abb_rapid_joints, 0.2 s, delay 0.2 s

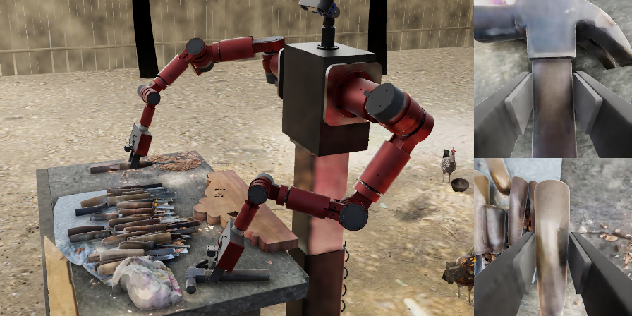R joints -11 61 135 43 -58 30 7, 584 -451 102, 34 1 -94, 1 -100 0, 29. L joints 55 92 -57 -72 -12 77 -13, 491 298 23, 41 -15 -90, -34 -94 0, 36. Camera 910 1612 876, -33 -88 -34, -94 35 0
T_ROB_R: MoveAbsJ [-11.0,61.3,134.7,43.3,-57.5,29.8,6.7], vmax, fine, tool0;
T_ROB_R: g_MoveTo 29.3;
T_ROB_L: MoveAbsJ [54.8,92.0,-57.3,-71.7,-11.5,77.3,-12.7], vmax, fine, tool0;
T_ROB_L: g_MoveTo 36.2;

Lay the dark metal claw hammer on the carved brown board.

T_ROB_R: g_MoveTo 0.0;
T_ROB_L: MoveAbsJ [54.9,91.9,-57.3,-72.8,-11.5,78.2,-13.0], vmax, fine, tool0;
T_ROB_L: g_MoveTo 0.0;
